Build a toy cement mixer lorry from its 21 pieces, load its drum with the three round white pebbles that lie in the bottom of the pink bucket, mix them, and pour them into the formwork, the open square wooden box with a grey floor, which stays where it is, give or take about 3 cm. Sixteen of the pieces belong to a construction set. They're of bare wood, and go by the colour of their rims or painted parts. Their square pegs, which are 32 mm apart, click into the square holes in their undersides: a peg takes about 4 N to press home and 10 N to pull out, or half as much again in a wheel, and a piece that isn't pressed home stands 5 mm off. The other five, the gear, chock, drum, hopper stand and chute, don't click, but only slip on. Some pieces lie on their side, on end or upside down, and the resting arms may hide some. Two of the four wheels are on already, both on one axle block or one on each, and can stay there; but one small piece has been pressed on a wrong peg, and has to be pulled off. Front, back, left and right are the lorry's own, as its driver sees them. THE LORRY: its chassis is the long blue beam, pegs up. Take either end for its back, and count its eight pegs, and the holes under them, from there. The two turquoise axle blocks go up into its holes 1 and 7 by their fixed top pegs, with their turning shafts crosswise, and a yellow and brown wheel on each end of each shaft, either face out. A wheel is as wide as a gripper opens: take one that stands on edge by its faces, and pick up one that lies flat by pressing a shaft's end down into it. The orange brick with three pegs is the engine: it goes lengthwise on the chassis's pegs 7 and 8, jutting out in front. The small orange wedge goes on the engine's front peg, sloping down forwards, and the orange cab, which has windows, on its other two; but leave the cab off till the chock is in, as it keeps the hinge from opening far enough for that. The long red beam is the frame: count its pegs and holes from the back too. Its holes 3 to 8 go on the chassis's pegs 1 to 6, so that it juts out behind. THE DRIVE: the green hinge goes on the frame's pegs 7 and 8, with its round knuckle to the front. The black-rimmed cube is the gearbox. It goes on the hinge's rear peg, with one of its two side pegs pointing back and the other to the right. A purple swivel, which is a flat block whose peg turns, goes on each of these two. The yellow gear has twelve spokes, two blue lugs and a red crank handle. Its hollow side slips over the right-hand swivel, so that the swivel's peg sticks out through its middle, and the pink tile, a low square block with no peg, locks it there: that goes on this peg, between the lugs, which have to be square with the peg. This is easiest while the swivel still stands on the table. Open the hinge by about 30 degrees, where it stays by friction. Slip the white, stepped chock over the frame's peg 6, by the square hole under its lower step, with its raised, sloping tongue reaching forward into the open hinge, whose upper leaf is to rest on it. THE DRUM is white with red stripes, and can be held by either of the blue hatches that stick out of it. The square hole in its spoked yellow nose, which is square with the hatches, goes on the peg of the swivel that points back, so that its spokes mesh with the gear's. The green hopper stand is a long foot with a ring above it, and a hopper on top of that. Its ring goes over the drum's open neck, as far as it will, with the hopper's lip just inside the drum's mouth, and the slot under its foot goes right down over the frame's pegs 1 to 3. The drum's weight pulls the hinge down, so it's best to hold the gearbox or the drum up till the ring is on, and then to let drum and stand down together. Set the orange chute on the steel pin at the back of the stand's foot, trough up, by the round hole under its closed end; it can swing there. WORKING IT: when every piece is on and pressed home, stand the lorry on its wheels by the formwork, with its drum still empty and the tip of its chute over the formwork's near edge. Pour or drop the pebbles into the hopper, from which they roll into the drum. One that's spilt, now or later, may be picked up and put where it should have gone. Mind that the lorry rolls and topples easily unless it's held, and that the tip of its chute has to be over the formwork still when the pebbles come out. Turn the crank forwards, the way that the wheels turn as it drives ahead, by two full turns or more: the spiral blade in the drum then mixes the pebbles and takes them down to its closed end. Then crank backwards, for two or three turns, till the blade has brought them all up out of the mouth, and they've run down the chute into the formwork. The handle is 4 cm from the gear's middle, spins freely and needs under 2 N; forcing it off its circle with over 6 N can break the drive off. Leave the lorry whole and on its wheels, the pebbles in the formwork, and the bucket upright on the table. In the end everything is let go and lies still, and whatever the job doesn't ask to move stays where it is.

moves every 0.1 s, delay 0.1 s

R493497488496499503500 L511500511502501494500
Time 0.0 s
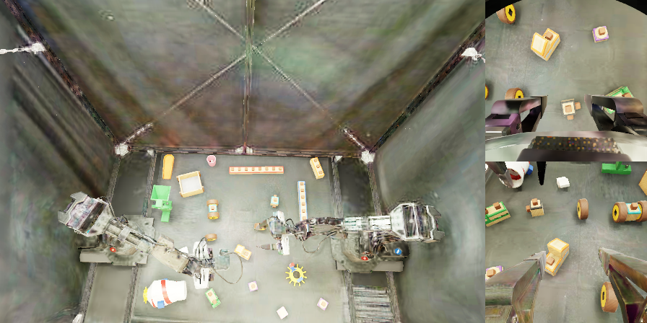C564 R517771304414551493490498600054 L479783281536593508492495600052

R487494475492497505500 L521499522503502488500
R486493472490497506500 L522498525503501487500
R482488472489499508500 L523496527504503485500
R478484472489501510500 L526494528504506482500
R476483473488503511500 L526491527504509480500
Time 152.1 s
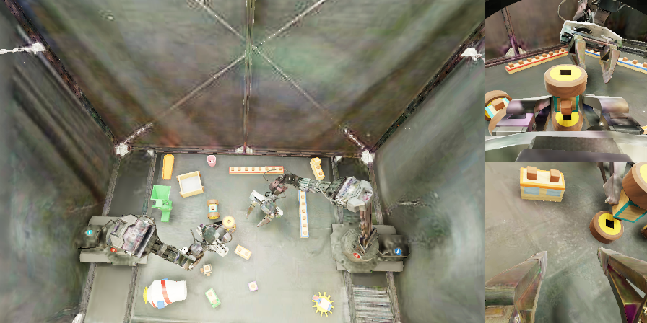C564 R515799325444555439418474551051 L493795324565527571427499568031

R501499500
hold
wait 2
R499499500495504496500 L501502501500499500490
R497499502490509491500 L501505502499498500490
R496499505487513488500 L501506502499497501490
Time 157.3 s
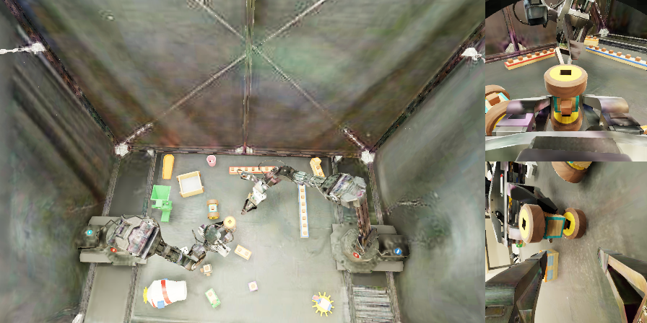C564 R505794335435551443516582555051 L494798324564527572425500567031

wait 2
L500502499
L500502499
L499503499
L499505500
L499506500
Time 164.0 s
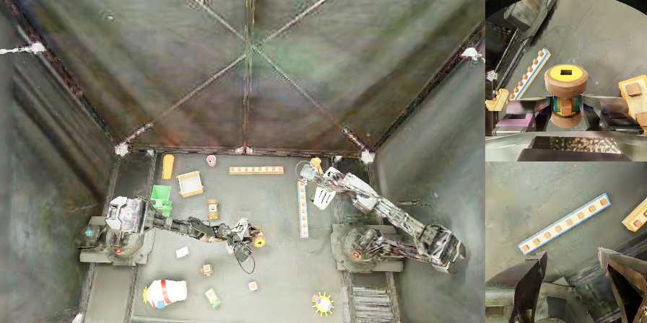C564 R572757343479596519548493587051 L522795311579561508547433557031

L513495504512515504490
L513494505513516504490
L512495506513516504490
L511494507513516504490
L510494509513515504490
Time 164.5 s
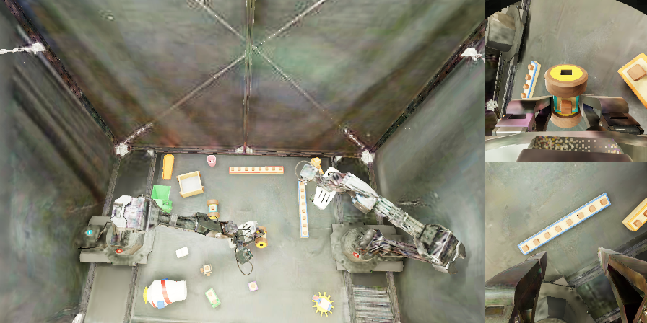C564 R573757343479596519548493587051 L526797311573569500567430525031

L509495510512515504490
L509494510512515504490
L508494512512514504490
L508494512512514504490
L507494514512515504490
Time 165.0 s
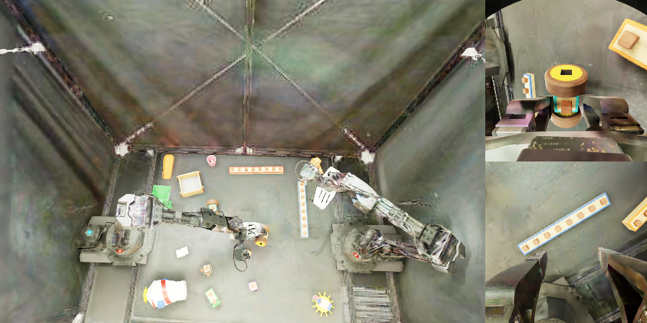C564 R573757343479596519548493587051 L527798313565576497576435493031

L506494515512515504490
L506494516512515504490
L505494516512515505490
L503494518513515505490
L502493519513515505490
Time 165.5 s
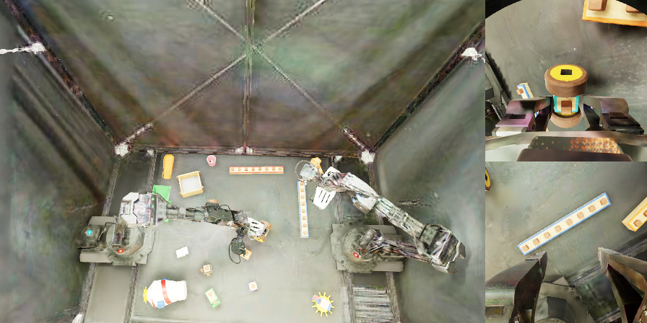C564 R573757343479596519548493587051 L527799318556583496575447461031

L502493521513515505490
L502493521512514506490
L501493522512514506490
L500492523512515506490
L498492525512515507490
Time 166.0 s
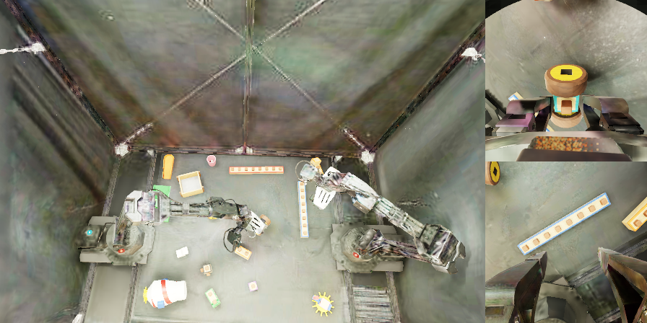C564 R573757344479596519548493587051 L526800325545589500567466434031

L497492526512515508490
L496492526512515508490
L496490527512514508490
L495491529511514508490
L495489529511514508490
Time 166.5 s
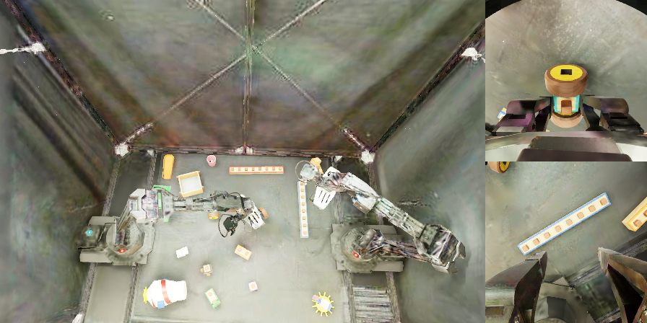C564 R573757344479596519548493587051 L523800334532594507551488415031

L497490522507509505490
L497493519506507504490
L498495517506507504490
L499495516505506503490
L500497512503503501490
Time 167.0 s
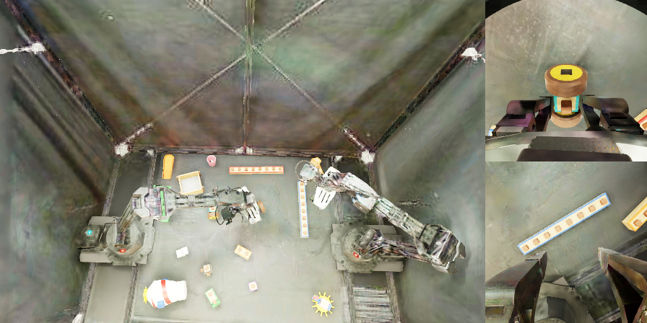C564 R573757343479596519548494587051 L520800341524596512539501408031

L502499508
L503500507501501499490
L502501506
L501501506
L501502506501500499490
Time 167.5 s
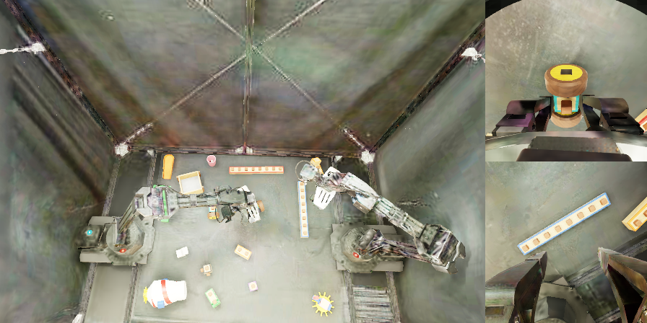C564 R573757343479596519548494587051 L520803342524596512537502407031

L500501506
L500498505
L500496505
L499496505
L499496505
L500495505
L500495504
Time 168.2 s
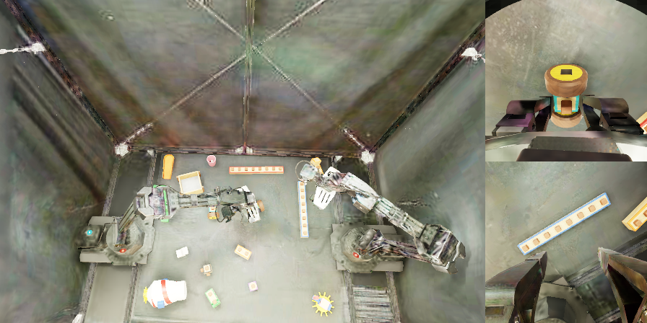C564 R573757343479596519548494587051 L520804343524596513537503407031

L500495502
L501495501
L501495500
L501495501
L501496500
L501496500
L501497500
L501498500
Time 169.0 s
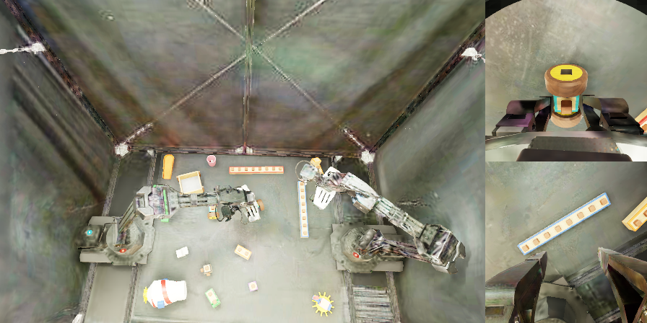C564 R573757343479596519548494587051 L520804344524596513537503407031

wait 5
L501501498
L502503497
L502505498
L501506497501501500490
L501509498
L500511497
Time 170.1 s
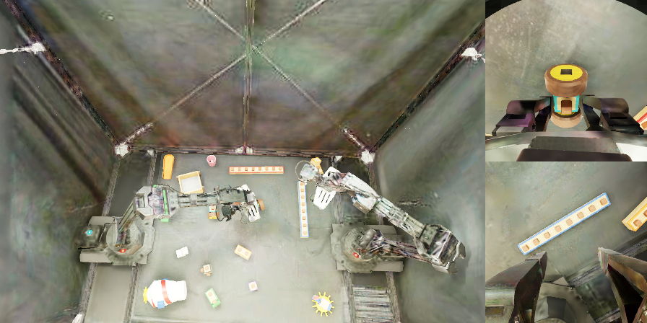C564 R573757343479596519548494587051 L521803344525596514537504407031

L498512496
L497511495
L497512495
L497511495
L497512495
L498510496
